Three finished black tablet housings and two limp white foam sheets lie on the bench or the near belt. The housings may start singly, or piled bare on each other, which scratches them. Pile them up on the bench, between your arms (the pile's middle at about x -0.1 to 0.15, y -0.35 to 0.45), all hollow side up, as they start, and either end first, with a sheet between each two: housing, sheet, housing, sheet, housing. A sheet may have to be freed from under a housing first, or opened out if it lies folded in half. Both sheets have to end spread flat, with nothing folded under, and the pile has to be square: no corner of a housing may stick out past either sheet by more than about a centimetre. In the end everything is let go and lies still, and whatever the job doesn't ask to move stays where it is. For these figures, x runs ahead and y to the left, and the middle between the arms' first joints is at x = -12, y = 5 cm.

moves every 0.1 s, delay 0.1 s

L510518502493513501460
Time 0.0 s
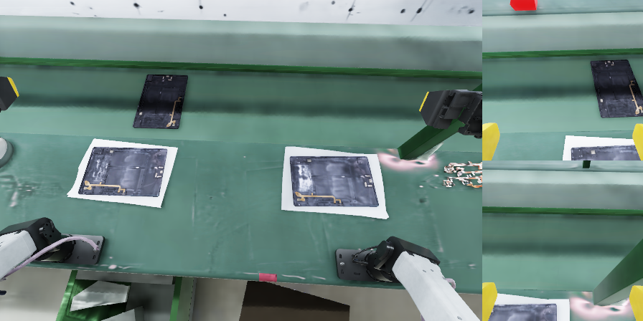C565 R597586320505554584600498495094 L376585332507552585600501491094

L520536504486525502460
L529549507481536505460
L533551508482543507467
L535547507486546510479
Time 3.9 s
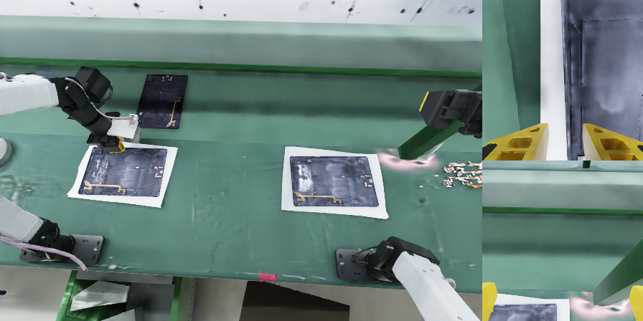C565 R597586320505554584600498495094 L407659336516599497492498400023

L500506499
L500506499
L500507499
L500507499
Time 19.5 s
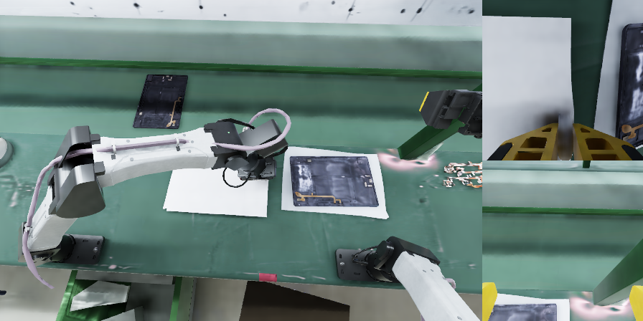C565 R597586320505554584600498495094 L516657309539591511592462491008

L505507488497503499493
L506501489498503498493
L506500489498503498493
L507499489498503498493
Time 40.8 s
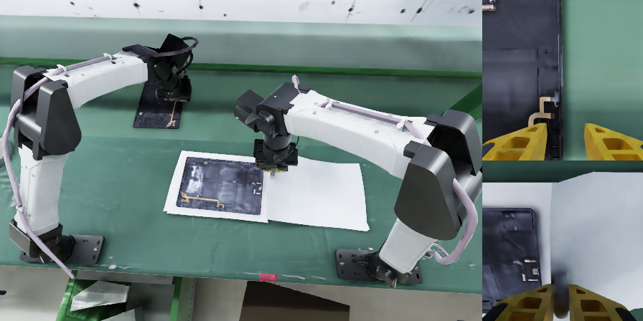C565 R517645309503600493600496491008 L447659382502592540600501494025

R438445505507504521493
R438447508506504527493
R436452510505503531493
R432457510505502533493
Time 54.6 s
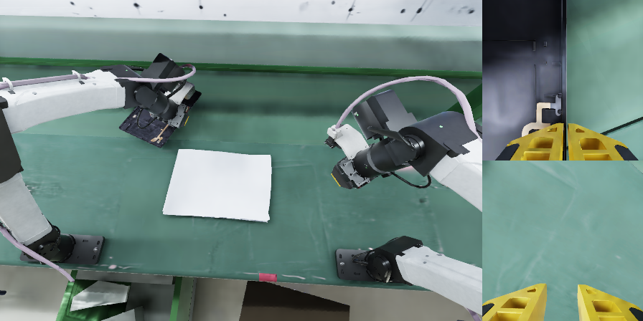C565 R558635302489598515585501553020 L454652348518594530584500446002

L538476430505542495499
L539477429504542495499
L539479428504542495499
L538481428504541494499
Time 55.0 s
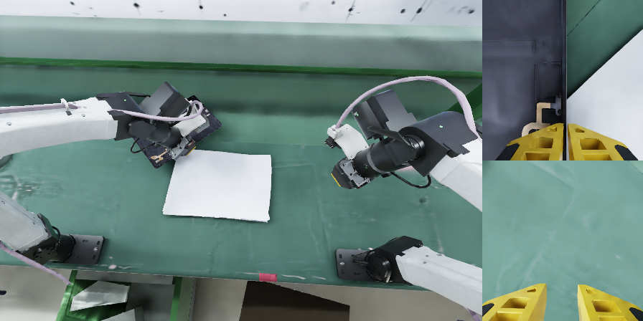C565 R558635302489598515585501553020 L461651327528594520559500419002

L537481428503541494499
L537481427503540494499
L536481426503541494499
L534483424502541494499
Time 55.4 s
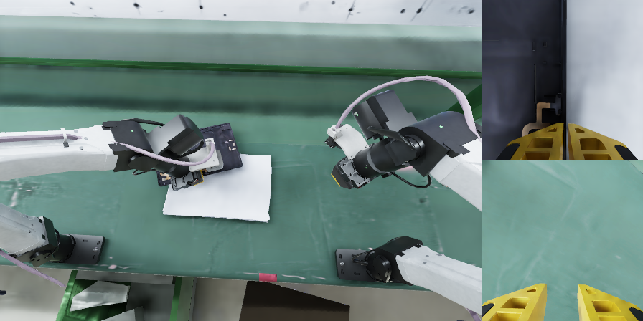C565 R558635302489598515585501553020 L472651300535594505516499401002

L525496445501530494499
L518509467501519494499
L510514485501509495499
L506515492500505498499
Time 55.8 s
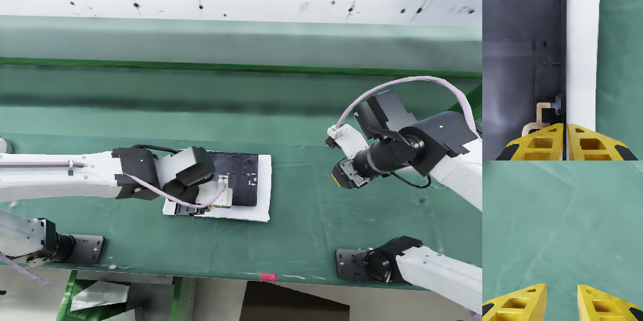C565 R558635302489598515585501553020 L477653287539592497493500400002

L505507493500504499499
L508500494500503498499
L509494494500503497499
L509494494500503497499
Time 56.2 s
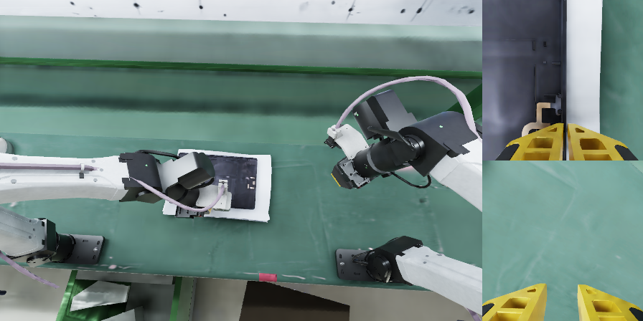C565 R558635302489598515585501553020 L476658287538592496491500400002

L509494494500503497499
L509494494500503497499
L508494495500503498499
L507495497
L506495500
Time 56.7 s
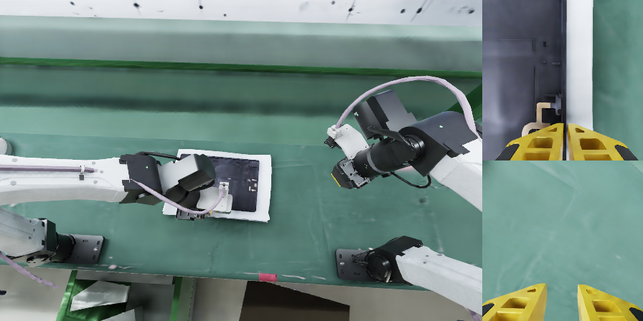C565 R558635302489598515585501553020 L476657285539592495489499401002

L506495501
L506495502
L504496501
L502498501
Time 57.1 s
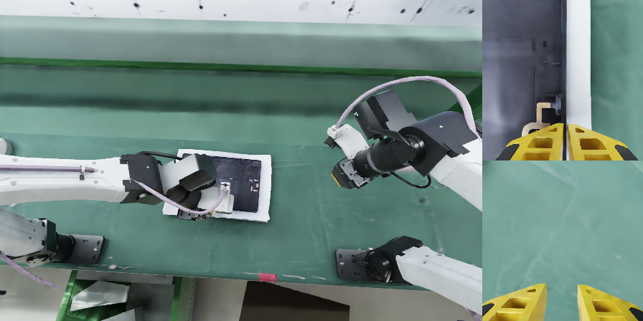C565 R558635302489598515585501553020 L478656286540592495488500401002

hold
hold
hold
hold
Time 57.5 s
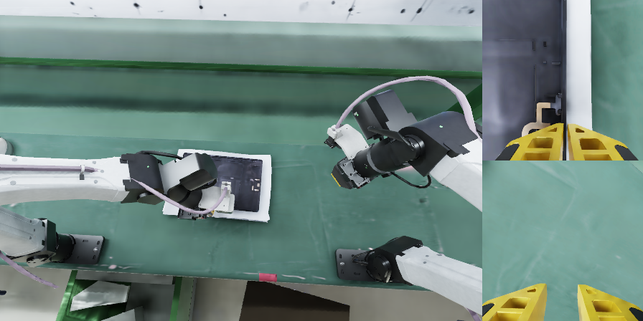C565 R558635302489598515585501553020 L478656286540592495488500401002

L497504499
L495508499
L494508499
L492509498
L490510497499499502520
L491509497499499502520
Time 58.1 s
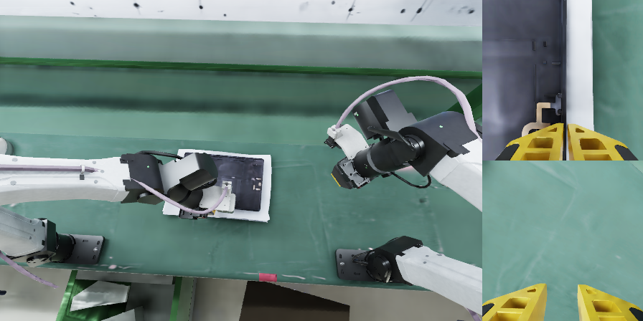C565 R558635302489598515585501553020 L479656286542591496488501401008

L490510497499499502513
L491508497
L495504498
hold
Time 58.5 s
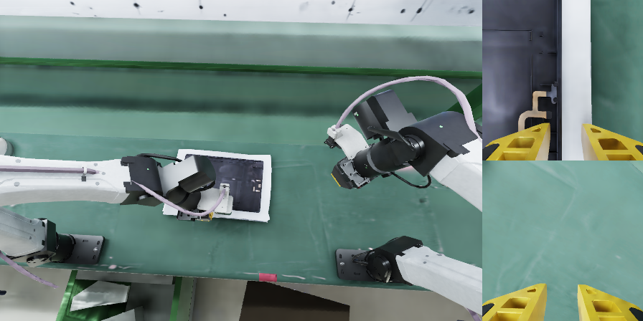C565 R558635302489598515585501553020 L477658285540592495488500401021

L500484500
L500470500
L493458502
L493448506502500494500
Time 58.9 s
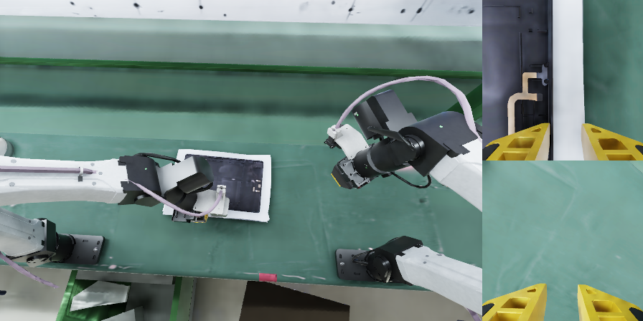C565 R558635302489598515585501553020 L472656284534594493488497401021

L473454508502500493500
L455464510502500493500
L437477509501500496500
L430486506
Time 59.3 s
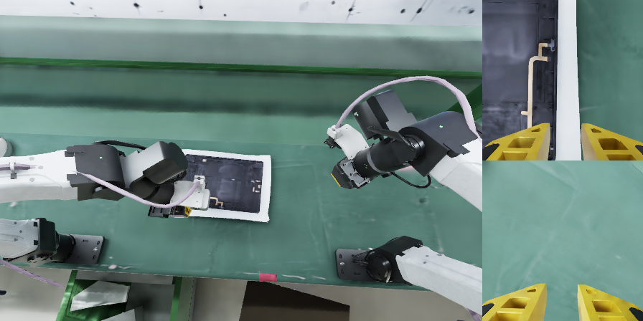C565 R558635302489598515585501553020 L462645285539592495490499400021

L432487505
L433486504500504498500
L434486503501505497500
L435487503501506497500
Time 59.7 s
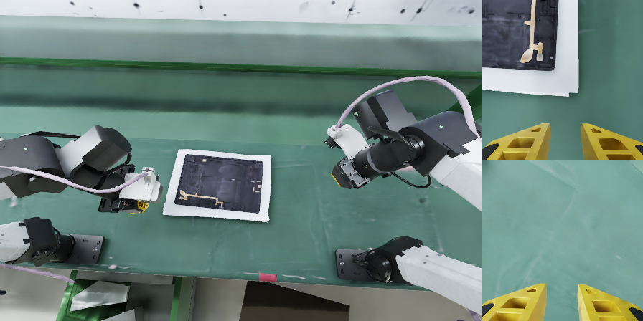C565 R558635302489598515585501553020 L433640288538592495494497400021

L460491501502507497500
L486495500502508496500
L499498498501507497500
L499500498499504499500
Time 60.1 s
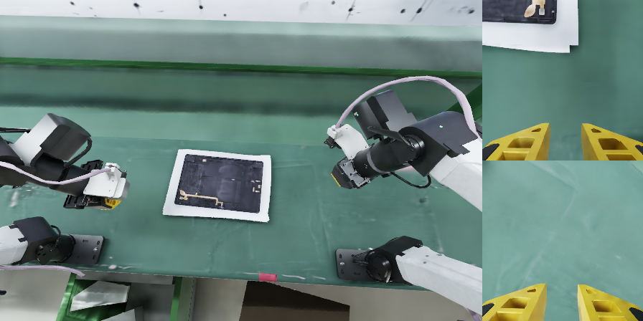C565 R558635302489598515585501553020 L424637288540592495490499401021

L498500498
L498500498
hold
hold
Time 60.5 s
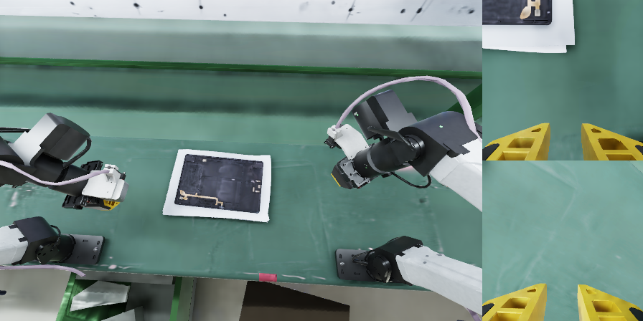C565 R558635302489598515585501553020 L423637288540591494488499401021

hold
hold
hold
hold
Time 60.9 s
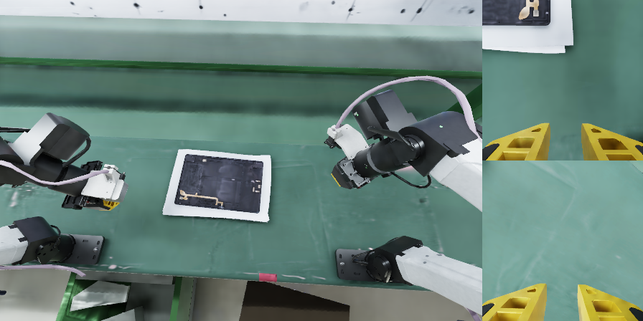C565 R558635302489598515585501553020 L423637288540591493488498401021

hold
hold
hold
hold
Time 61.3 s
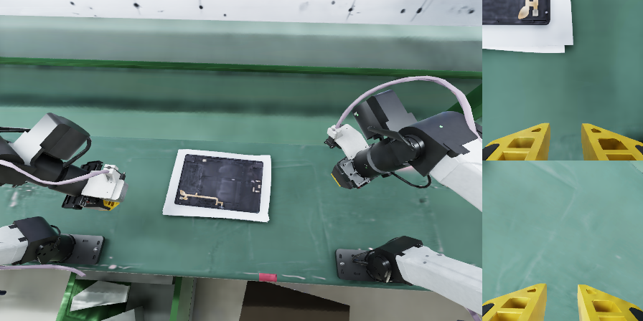C565 R558635302489598515585501553020 L423637288540591493488498401021

hold
hold
hold
hold
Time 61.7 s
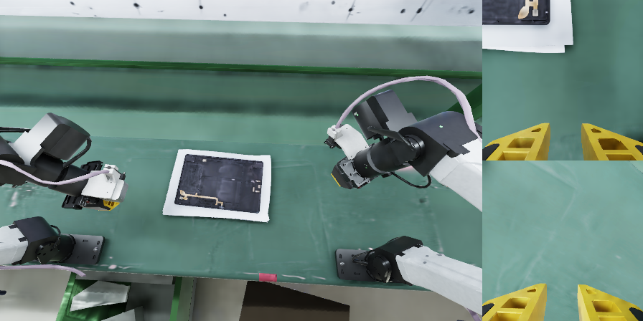C565 R558635302489598515585501553020 L423637288540591493488498401021

hold
hold
hold
hold
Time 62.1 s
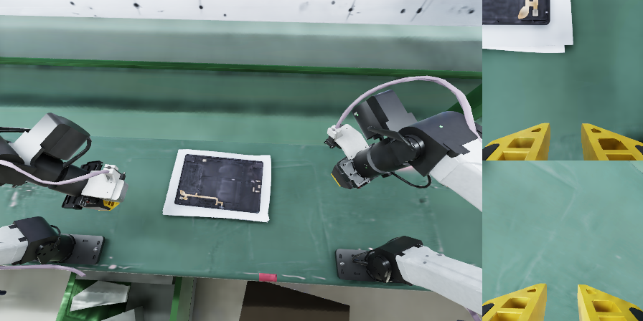C565 R558635302489598515585501553020 L423637288540591493488498401021

done
